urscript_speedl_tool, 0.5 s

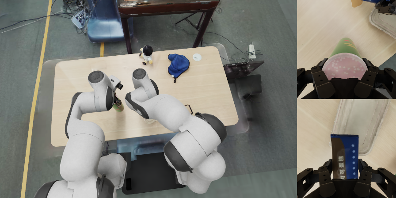R -32 1047 367, 3 100 0, -73 3 -69, 51. L -214 950 298, 3 100 -2, 81 -3 -58, 66. Camera 1175, 0 95 31, 100 0 0

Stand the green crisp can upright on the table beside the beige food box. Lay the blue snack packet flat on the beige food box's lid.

speedl(in_tool([0.118, 0.022, -0.005, 0.00, -0.01, 0.44]), a=5) # right
rq_move(103) # right
speedl(in_tool([-0.011, 0.049, 0.045, 0.00, 0.00, 0.01]), a=5) # left
rq_move(177) # left
